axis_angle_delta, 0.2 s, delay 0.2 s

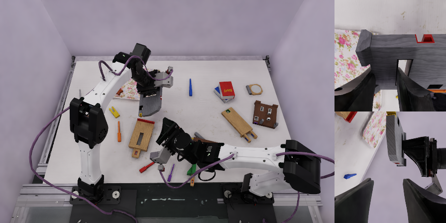R 227 18 181, 68 61 -40, 12 45 89, 42. L 408 92 167, 17 -47 -86, -98 4 -22, 32. Camera -189 24 952, 53 -1 -85, 0 -100 0

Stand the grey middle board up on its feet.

right position: -1.0 2.9 -3.3; rotation: -0.58 -0.54 0.61 9.3; gripper: 4.2
left position: -5.6 -3.6 0.3; rotation: -0.19 -0.13 -0.97 13.9; gripper: 0.0
